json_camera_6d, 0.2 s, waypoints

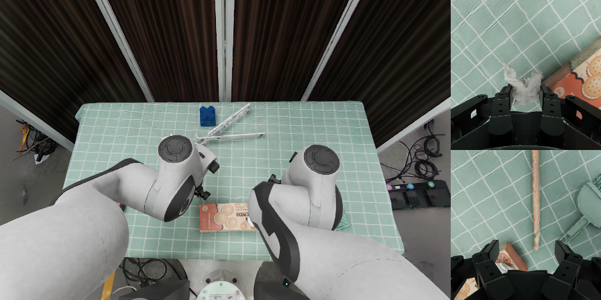R 188 148 772, 1 40 92, 85 48 -22, 74. L -100 130 795, 0 41 91, 76 60 -27, 33. Camera 881, 0 -40 -92
{"right": {"position": [0.188, 0.148, 0.772], "rotation": [0.529, -0.779, 0.336, 0.849, 0.483, -0.216], "gripper": 0.074}, "left": {"position": [-0.100, 0.130, 0.795], "rotation": [0.654, -0.692, 0.306, 0.756, 0.596, -0.269], "gripper": 0.033}}

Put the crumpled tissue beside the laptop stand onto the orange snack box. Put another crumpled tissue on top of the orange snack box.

{"right": {"position": [0.226, 0.125, 0.803], "rotation": [0.501, -0.795, 0.342, 0.865, 0.457, -0.205], "gripper": 0.074}, "left": {"position": [-0.027, 0.178, 0.765], "rotation": [0.650, -0.694, 0.308, 0.760, 0.595, -0.263], "gripper": 0.028}}
